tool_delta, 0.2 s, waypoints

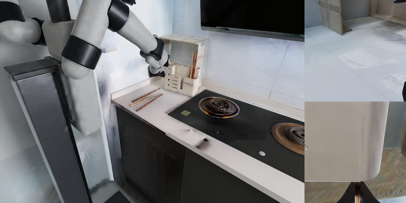R 104 330 1171, 57 -7 82, -82 1 57, 4. L -114 55 1042, 54 61 58, -43 79 -43, 89. Camera 557, 0 49 87, 100 1 0

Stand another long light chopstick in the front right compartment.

R511496501501500501496 L500500500
